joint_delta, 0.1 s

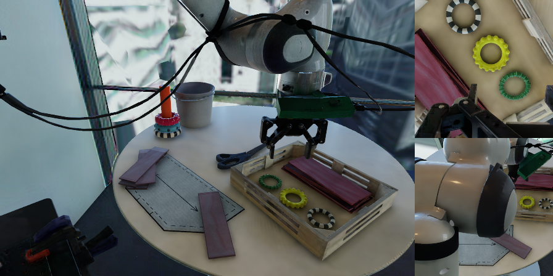R joints -18 38 8 -92 -7 130 -54, 687 -138 123, 1 -3 -100, -75 67 -2, 80. Camera 202 -431 463, 54 69 -47, 78 -62 -1

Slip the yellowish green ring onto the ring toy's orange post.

R490540510561509469466499
